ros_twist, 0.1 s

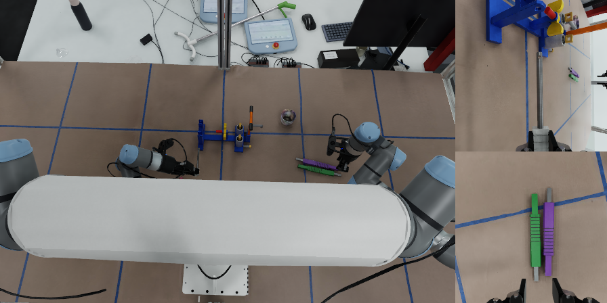R 394 -527 128, 0 0 -100, 98 -22 0, 39. L 350 106 107, -2 -82 -58, -1 -58 82, 22. Camera -153 -25 1505, 40 -1 -92, 2 -100 1

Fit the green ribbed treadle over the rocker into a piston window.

right_twist: {linear: {x: 0.016, y: 0.085, z: -0.087}, angular: {x: 0.06, y: 0.00, z: 0.00}}
right_gripper: {position: 0.031}
left_twist: {linear: {x: 0.000, y: 0.000, z: 0.000}, angular: {x: 0.00, y: 0.00, z: 0.00}}
left_gripper: {position: 0.000}
